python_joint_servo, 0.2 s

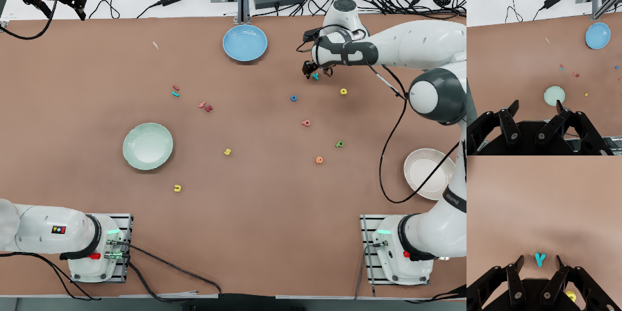R joints 12 46 7 -89 -8 134 5, 661 -307 15, -1 0 -100, 29 -96 -1, 76. L joints -2 -2 -2 -92 0 87 0, 534 476 472, -2 1 -100, -10 -99 -1, 89. Camera -50 22 1040, 32 3 -95, 0 -100 -3
right.servo_j([0.218, 0.800, 0.125, -1.547, -0.131, 2.346, 0.095])
right.gripper.move(0.076)
left.servo_j([-0.043, -0.027, -0.033, -1.601, 0.002, 1.526, 0.002])
left.gripper.move(0.089)

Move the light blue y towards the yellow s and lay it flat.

right.servo_j([0.222, 0.806, 0.121, -1.540, -0.136, 2.349, 0.102])
